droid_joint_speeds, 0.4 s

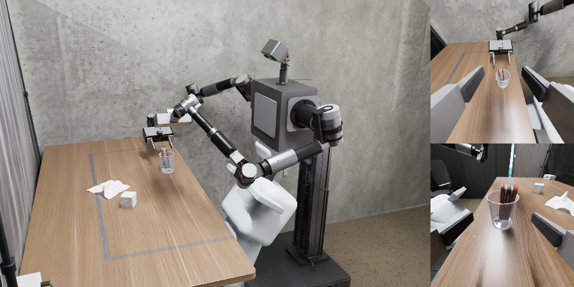R joints -39 35 28 -79 144 68 -93, 525 -283 99, 0 95 -31, 100 -1 0, 82. L joints 14 89 -44 -74 -94 72 33, 542 -56 291, -7 -89 -46, -100 8 0, 51. Camera 954 1675 845, -32 -88 -34, -94 34 0

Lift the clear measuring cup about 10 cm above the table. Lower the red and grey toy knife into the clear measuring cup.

done
